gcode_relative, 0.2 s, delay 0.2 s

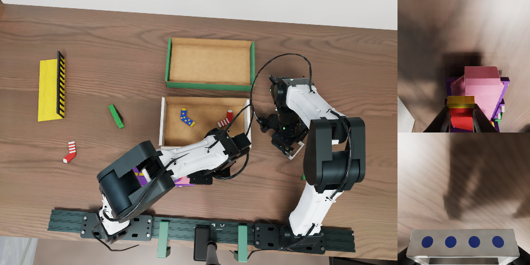R 272 -265 39, -34 -34 -88, 77 -64 -5, 63. L 175 46 41, -2 33 -94, -100 -6 0, 18. Camera 10 23 925, 31 1 -95, 6 -100 1

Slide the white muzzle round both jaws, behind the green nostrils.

T1 G91 G1 X0.0 Y0.0 Z0.0 A0.3 B0.3 C0.3 S22.5
T2 G91 G1 X-0.5 Y0.3 Z0.1 A-0.3 B0.0 C0.0 S0.0
